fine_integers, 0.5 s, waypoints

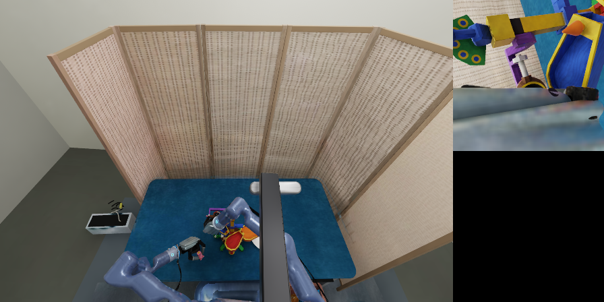R 421 148 290, 87 -22 -44, -37 29 -88, 34, tips -33 84 130, -32 138 133, -28 83 92, -42 84 79, -72 97 93. L 277 238 126, -49 -65 -57, 84 -54 -11, 21, tips 17 83 122, 14 127 125, 15 85 84, 29 85 71, 58 99 87. Camera -56 73 1302, 70 4 -72, 5 -100 0
42144,14828,28961,-11730,18424,-9958,3413,-3327,8405,12970,-3245,13811,13257,-2780,8341,9200,-4192,8407,7858,-7163,9748,9263,27654,23801,12623,21658,12691,-12084,2070,1657,8326,12247,1379,12725,12471,1493,8480,8430,2919,8505,7106,5785,9880,8731

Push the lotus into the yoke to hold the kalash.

42129,14825,28954,-11734,18434,-9952,0,-3333,8386,12981,-3240,13783,13253,-2779,8340,9197,-4192,8407,7857,-7162,9746,9262,32562,24324,18605,14971,15109,-15445,0,1679,8250,12289,1372,12686,12457,1493,8480,8429,2917,8504,7101,5781,9873,8724
